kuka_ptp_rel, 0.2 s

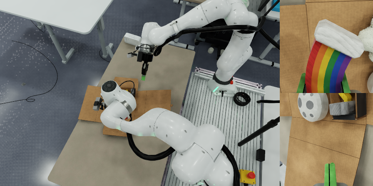R joints -35 11 52 -121 44 125 -17, 518 -121 132, -6 68 -73, 9 -73 -68, 0. L joints -18 18 -5 -102 0 120 -33, 586 158 82, 0 0 -100, 22 -98 0, 41. Camera 305 570 1169, 16 -48 -86, -95 -32 0

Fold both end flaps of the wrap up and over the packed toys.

R: PTP_REL {A1 3.69, A2 4.06, A3 -4.16, A4 3.93, A5 -8.24, A6 0.21, A7 3.01}
L: PTP_REL {A1 -0.03, A2 1.38, A3 0.08, A4 -0.18, A5 0.09, A6 1.54, A7 0.04}
L: GRIP(0.8)
